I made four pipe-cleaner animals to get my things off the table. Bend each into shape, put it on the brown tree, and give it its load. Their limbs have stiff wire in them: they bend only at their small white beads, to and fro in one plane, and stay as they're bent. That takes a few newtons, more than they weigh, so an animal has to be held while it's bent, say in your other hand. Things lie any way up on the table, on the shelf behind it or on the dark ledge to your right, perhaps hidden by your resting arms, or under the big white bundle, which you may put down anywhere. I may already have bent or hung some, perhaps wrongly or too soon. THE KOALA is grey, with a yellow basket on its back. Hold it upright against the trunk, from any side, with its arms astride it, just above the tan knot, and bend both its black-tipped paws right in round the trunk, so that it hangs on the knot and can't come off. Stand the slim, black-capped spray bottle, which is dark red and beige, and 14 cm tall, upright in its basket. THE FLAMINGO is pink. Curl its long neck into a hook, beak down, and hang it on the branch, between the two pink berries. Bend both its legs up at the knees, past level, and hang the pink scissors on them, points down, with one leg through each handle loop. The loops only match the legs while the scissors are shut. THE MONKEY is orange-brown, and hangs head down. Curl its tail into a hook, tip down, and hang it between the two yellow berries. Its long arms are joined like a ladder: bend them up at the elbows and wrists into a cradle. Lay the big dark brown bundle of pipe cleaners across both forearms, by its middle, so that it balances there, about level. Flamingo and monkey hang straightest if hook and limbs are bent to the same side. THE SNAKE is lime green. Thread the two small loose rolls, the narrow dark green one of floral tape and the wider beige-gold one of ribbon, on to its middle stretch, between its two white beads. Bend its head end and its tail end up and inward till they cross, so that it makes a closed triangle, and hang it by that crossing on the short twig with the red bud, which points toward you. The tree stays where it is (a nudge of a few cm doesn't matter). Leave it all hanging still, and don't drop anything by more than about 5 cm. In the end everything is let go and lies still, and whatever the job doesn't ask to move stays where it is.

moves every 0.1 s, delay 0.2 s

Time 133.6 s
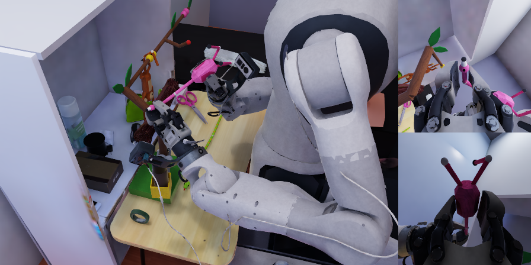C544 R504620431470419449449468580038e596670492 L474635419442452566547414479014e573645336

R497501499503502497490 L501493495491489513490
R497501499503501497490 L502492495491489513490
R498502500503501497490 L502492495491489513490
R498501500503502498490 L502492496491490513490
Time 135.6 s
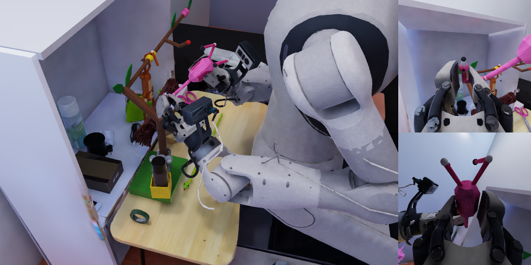C544 R502617427458434438448462576038e601670495 L479630419439449561570503572014e593648361

R497501500503502497490 L505498503490490511490
R498501500503501498490 L505497503490490511490
R497501500504501498490 L505498503490491511490
R498501499503501498490 L504498503489491511490
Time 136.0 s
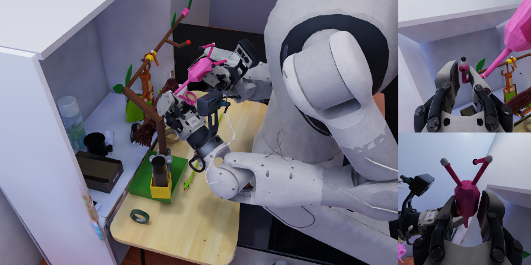C544 R501617427455437437448461576038e602670496 L480630420439449560555526579014e595648362

L503499502494495506490
L502500501
L502500501
L502500501
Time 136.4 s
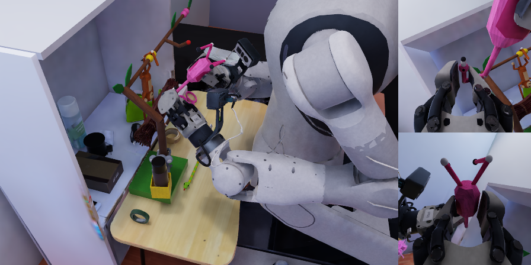C544 R501617426454440435448460575038e602670496 L480629420438448559543541580014e596647363

L501500501
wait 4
R499500500501501500516
R499500500501500500516
R499500501500500500514
R500499501 L499501498
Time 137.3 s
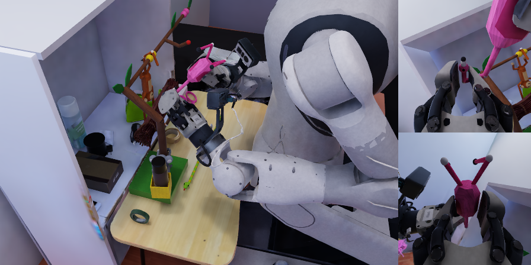C544 R500617426453441435448459575044e602670496 L481629421439448560544540580014e596647363

L499501499
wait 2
R506507508
R512514517
R514520521
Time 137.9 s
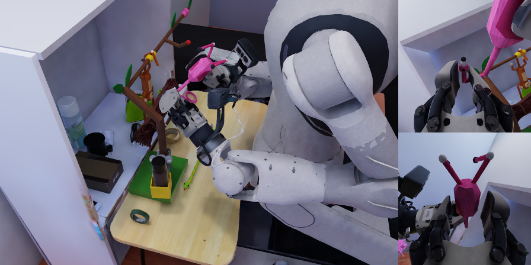C544 R501618427453440435448459575052e603670497 L481629421439448560544540580014e596647364

R514519520
R509515515501501499523 L502500503504505496490
R503511510501503499523 L505501506509511492490
R501508508501503500515 L507501509511513490490
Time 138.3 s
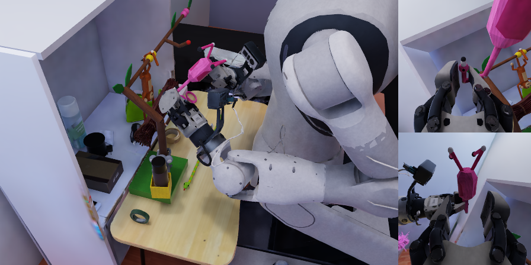C544 R506624434453440435448459575056e609668502 L481629421439448560545539580014e596647363

R502509507501503500500 L507501510510513489490
R501510508501503499500 L507500511510514489490
R501510507501503499500 L508499510510514490490
R501510508501503500500 L507499510510513490490
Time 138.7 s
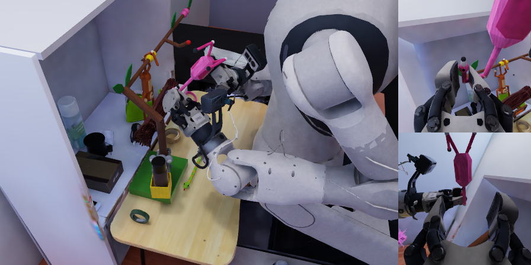C544 R507628438450441436451458577075e613667504 L483630424441448562563519575014e596647362

R501510508501503500500 L507500510510513489490
R500510508501503499500 L507500510510514489490
R501509508501503499500 L507500510509514489490
R501509508501503499500 L507500511509514489490
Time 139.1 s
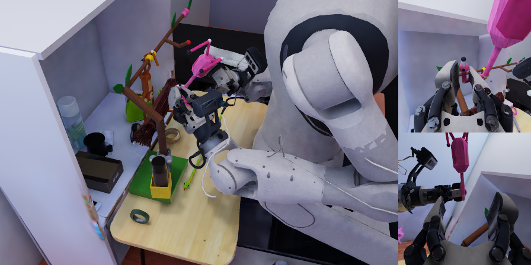C544 R507631441448442438454458578075e615666505 L486629427445447565578497563014e595647361

R501509508501503500500 L508500511509514489490
R501509509501503500500 L508500510508513489490e490500481
R500509509501503499500 L507500510508513489490e487499475
R500509509501503499500 L509500512508515489490
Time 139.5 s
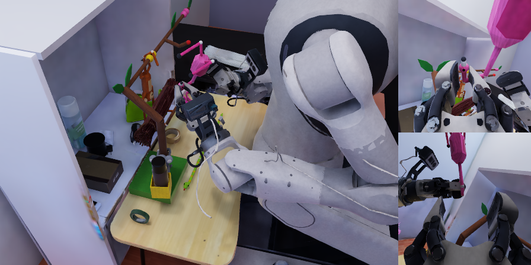C544 R507634444445442440458457580075e618665506 L489629430448447568585475545014e594647359

R501509509501503499500 L509500512508515488490
R501509509501504499500 L508500510508514488490
R501508509500504499500 L508500510508514488490e480497473
R501508508500503500500 L508500511507514488490e476496469
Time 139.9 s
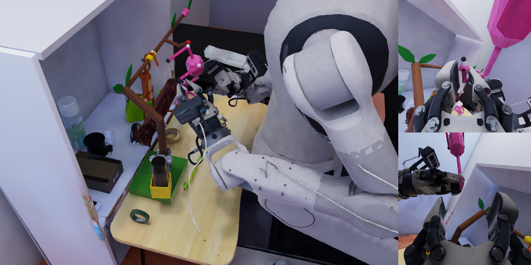C544 R507637448442444442461457581075e620664507 L492629433452448571586455524014e589647351

R501509509501503500500 L510502513506514488490
R500506506 L507500508504508493490
R501505505500502499500 L506500506503508494490e485497485
R501505505 L505499506504509492490e480496482
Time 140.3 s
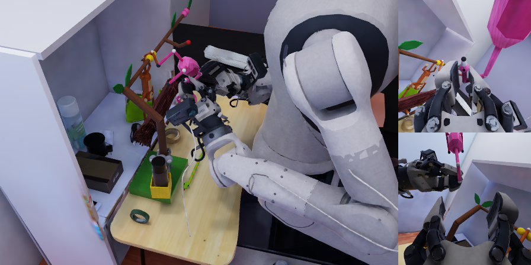C544 R508640451439444444464457583075e622663507 L494629437456448573579439505014e582646342

R501506505500502499500 L506500508504509493490
R500505506501503500500 L507499508504509493490
R501505506 L506500507504509492490
R501506505500502499500 L506500506504509492490
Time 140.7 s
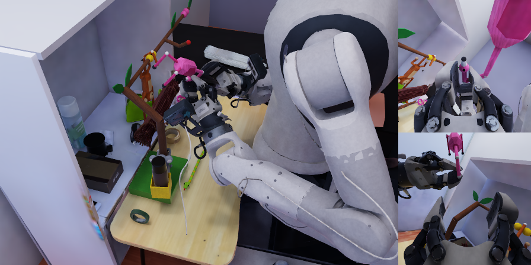C544 R508641453437444446467457584075e623662507 L496629438458448574572431493014e577645337

R501505504 L505500505503506495490
R500502502 L503500503501503499490e489498493
L501500502e492498495
hold
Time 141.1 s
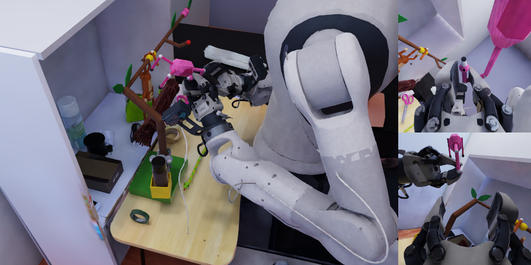C544 R508643455436445447468457584075e624662507 L497629440460448576564425483014e573644334

hold
hold
R500503504500502500500 L503500504502506494490
R501506507500503500500 L506500507505511488490
R502508509500503500500 L508500509506513487490
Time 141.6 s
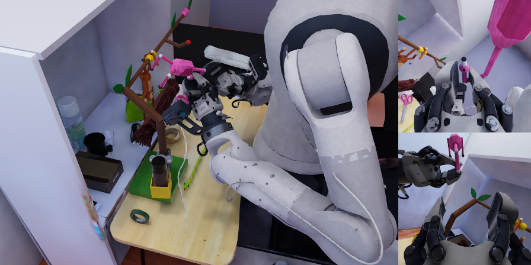C544 R508643455435444448469457585075e624662507 L497629440461448576562424481014e571644333

R502508509500504499500 L509500510506513487490
R502508509500504499500 L508501510505513487490
R502508509500503499500 L508501509505514487490
R501508509500503500500 L508500509505514487490
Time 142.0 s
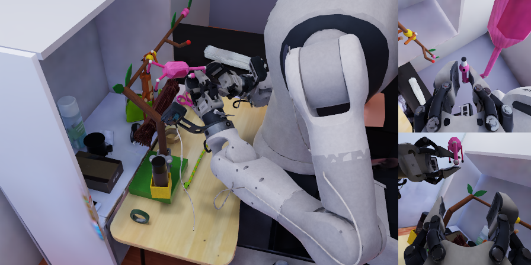C544 R509646459433445451473457586075e626661506 L499629443464449578542416465014e563642330

R502508509500504500500 L508501509504513486490
R502508508500504499500 L508501509504513486490
R502508508500504499500 L509500509504513486490
R502508509500504500500 L508500510504513486490e492501502
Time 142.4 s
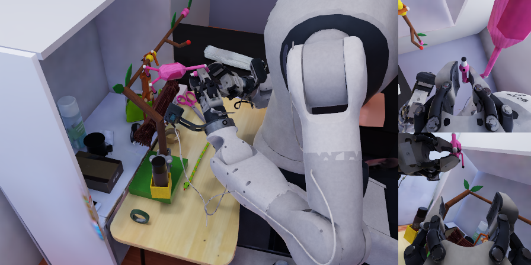C544 R509649462430445454477457587075e628660506 L502629446468450581515413453014e556641328

R503508509500503500500 L508500509504513486490e495503503
R503508508500503500500 L507499508504512486490
R503508508500504500500 L507501509504512486490
R503509508499504499500 L507501509503512486490
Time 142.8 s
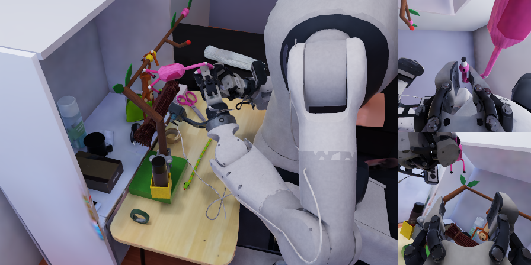C544 R510652466428445458481457588075e629659505 L504629449472452583487416447014e552641328

R503508508499504499500 L507501509503512486490
R503508508500504500500 L508500508503513485490
R504508508500503500500 L507501508503513485490
R504509508499503500500 L507501508502512486490
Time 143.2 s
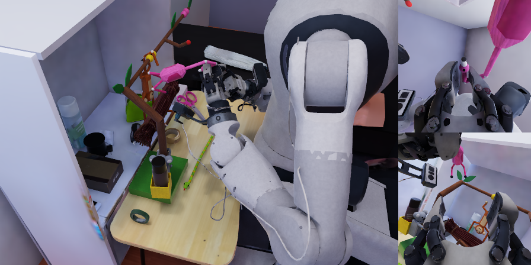C544 R511655469425445462486457589075e631659504 L506629453477453585460425447014e548641329

R504509507499504500500 L506501509502512485490
R504509507500504500500 L507499509502512485490
R504509507500504500500 L507499509502512485490
R504509507500504500500 L507499508502512485490
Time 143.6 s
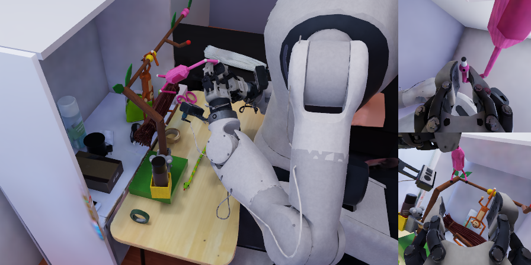C544 R513658472424445466490458590075e632658503 L509630456482455587436438455014e546642330

R505509507499503500500 L507499508502511485490e501506506
R505509507499503500500 L506500509502511485490e502506506
R505510506500504500500 L505500508502511484490
R505509505500504500500 L505500507501510485490
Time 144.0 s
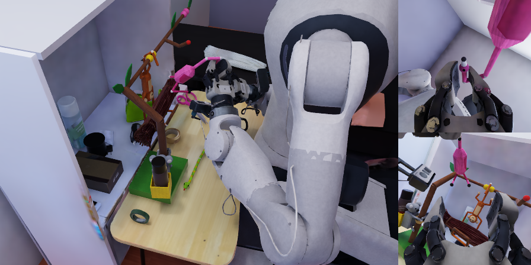C544 R514661475423444470495458591075e632658502 L511630460487456589417456466014e545643331

R504508504 L506499507500509488490
R504506504499502500500 L505499506500507491490
R504505504500502501500 L504498505501507491490
R504506503500502500500 L504499505500507491490
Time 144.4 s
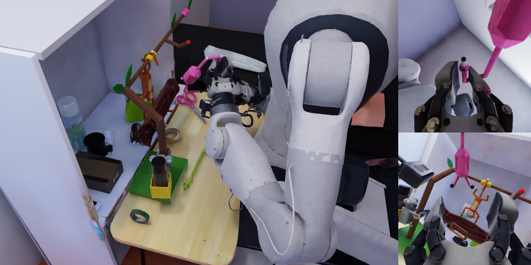C544 R516664477421444473499458591075e633658500 L513631462491458590406475478014e544644333

R503506503500502500500 L503501506500506491490
R503504502 L503500505500505493490
R501503501 L502500503500502497490
hold
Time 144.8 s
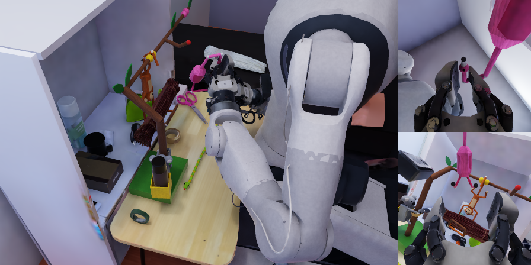C544 R517666478421444475501458591075e633658500 L514631464494458591402487487014e543645334

hold
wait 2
R490492495499498498500
R479485491499495495500
R477480489499495498500
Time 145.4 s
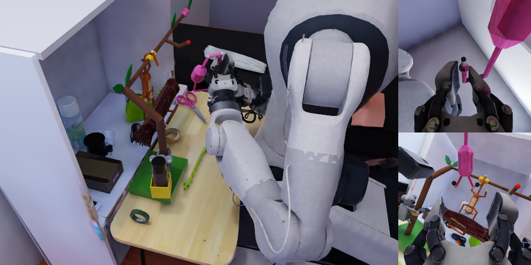C544 R517667478420445475501459591075e633658499 L514631465494458591401489488014e543645335

R479482490
R488490493500499500460
R496495497500500500460
R500499499501500500460
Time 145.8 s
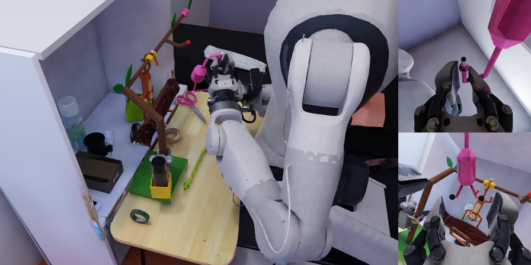C544 R508661475420447473496460591069e630660500 L514631465494458591401489488014e543645335

R500500499500500500460
R500500499500500500460
R500500499500500500460
hold
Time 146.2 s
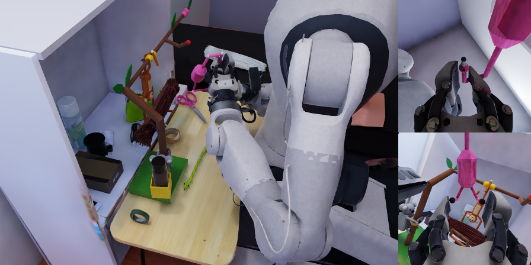C544 R508660475420447473496460591057e630660500 L514631465494458591401489488014e543645335

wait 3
L500501500500500500516
L500501500500500500516
L499500500500500500513
hold
hold
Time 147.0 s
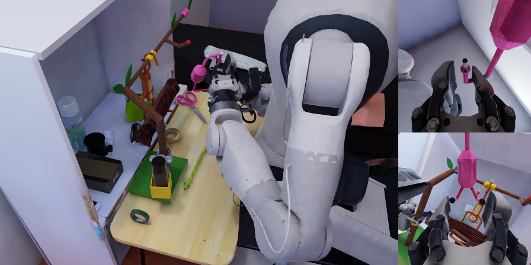C544 R508660475420447473496460591057e630660500 L515631465494458591401488488027e543645334

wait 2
L500505488
L501510477
L501516472
L501517472
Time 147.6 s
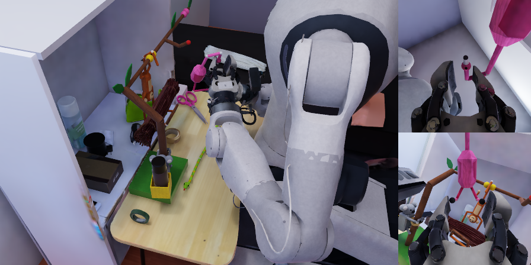C544 R508660475420447473496459591057e630660500 L515631462494457590401488488028e544644333

R504505514498502497490 L501512483
R507509529495504493490 L501506494
R509511535495505491490
R507506521497504495490
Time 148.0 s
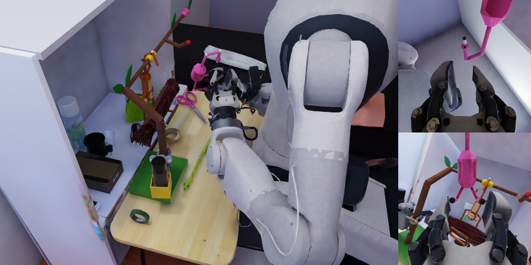C544 R509661479418449476496462593057e631659500 L515636454494458590401488488028e545639327

R507506521497504495490
R508508529495505494490
R510510535495506492490
R507507522497504495490
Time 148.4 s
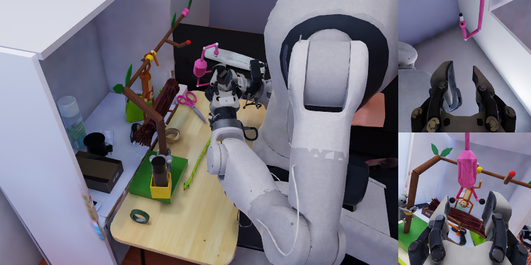C544 R511665490412455484499469595057e637655502 L515636454494458591401489488028e545639327

R507505521497504495490
R508507528495505494490
R510509534495506493490
R507506522497504495490
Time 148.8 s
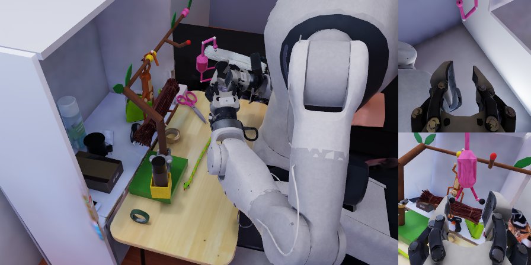C544 R514668501407463494503475597057e641651502 L515636454494458591401489488028e545639327

R506505522497504495490
R507507529495506494490
R509508535494507493490
R506505522496504496490
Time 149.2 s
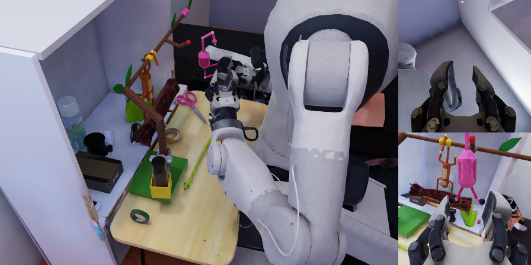C544 R517671512404471503509481598057e644648503 L515636454494458591401489488028e545639327

R505505522497504496490
R505507530495506494490
R506508535495507493490
R504504522497504496490
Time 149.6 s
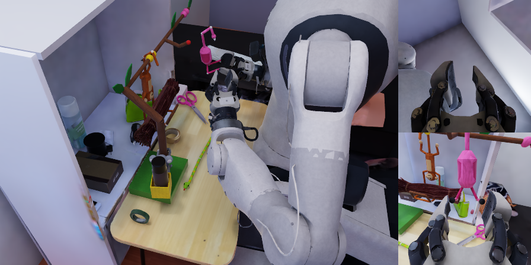C544 R519674524403479512515487598057e646646503 L515636454494458591401489488028e545639327

R503504522497504496490
R503507530495506495490
R503507534495507494490
R502504523497504496490
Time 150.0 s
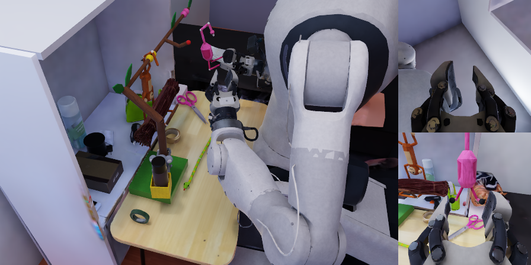C544 R521678535403488521522493597057e648644503 L515636454494458591401489488028e545639327

R500502518498503497490
R498504518497503497490
R497503517498503498490
R498502514498503498490
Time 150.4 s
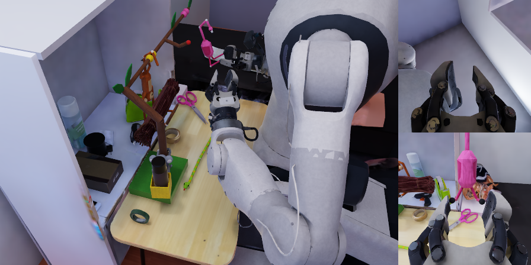C544 R522680545404495528528496596057e648644504 L515636454494458591401489488028e545639327

R499502512498502498490
R498500509
R498500508500501499490
R499502507499502499490
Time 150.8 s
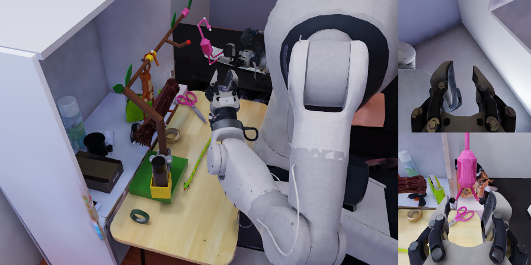C544 R521682550405499532532499595057e647645505 L515636454494458591401489488028e545639327

R499501507499502499490
R499501507
R499500506499501499490
R499500503
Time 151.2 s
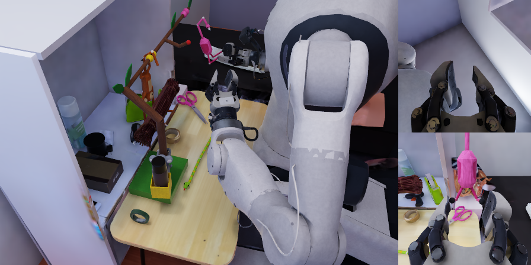C544 R521682553406501533533499594057e646645505 L515636454494458591401489488028e545639327

R499498500
hold
hold
hold
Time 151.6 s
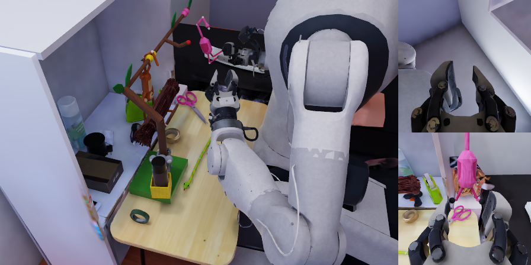C544 R521683554406502534534500594057e645646506 L515636454494458591401489488028e545639327

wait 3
R486504505
R473508510501500500490
R476506508
R475507508501499501490
R470510510
R476506508
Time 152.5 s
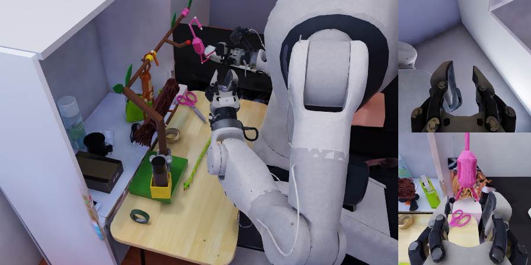C544 R513685557406502534534499594057e639651509 L515636454494458591401489488028e545639327

R475500508
R470498510
R470483509
R476472507
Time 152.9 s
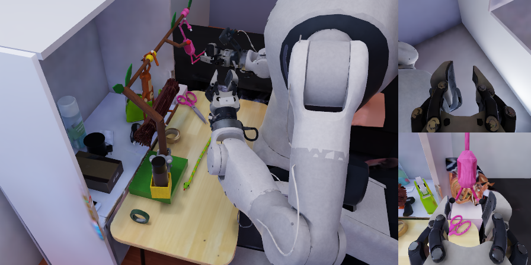C544 R502687561406502534534498594057e631656512 L515636454494458591401489488028e545639327

R483462504
R487458504
R496463501
R504469498
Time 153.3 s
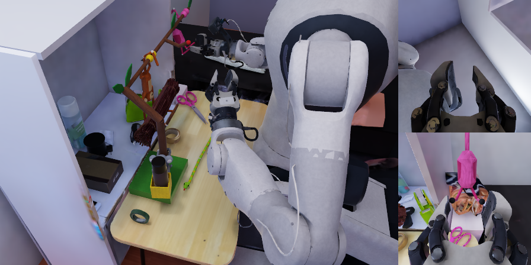C544 R494676563406502534534499594057e627658516 L515636454494458591401489488028e545639327

R510482497
R512489496
R513497496501500501490
R513502495501500502490
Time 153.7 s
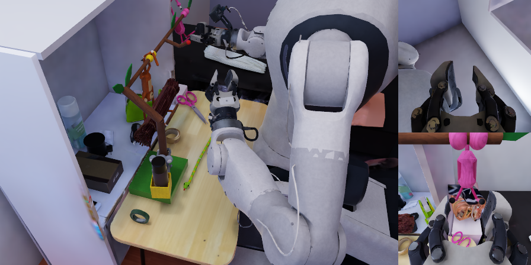C544 R495666563406501533533498594057e630656516 L515636454494458591401489488028e545639327

R511509496501500503490
R509512497501500504490
R507517498500500503490
R505518498500500503490
